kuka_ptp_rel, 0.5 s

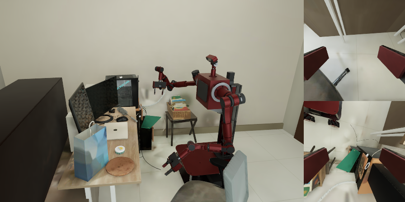R joints 157 -43 -103 -94 71 139 -74, 453 -507 133, 13 11 -99, 97 18 14, 92. L joints -79 -88 105 -102 17 46 -21, 563 420 -223, 74 1 -67, 0 -100 -1, 92. Torso joints 463. Base. Camera 869 1726 866, -14 -93 -34, -99 15 0

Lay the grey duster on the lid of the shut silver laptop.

R: GRIP(91.8)
SET_base({forward 24.2, left -2.1, turn_left 0.00})
